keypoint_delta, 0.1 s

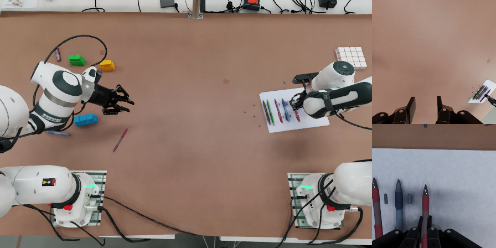R 546 1011 423, 0 100 0, 99 0 14, 9. L -238 871 372, 66 75 -1, 58 -50 64, 36. Camera 1038, 0 95 32, 100 0 0

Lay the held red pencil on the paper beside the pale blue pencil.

R498507506508500502491500499 L500501500503497503498501497
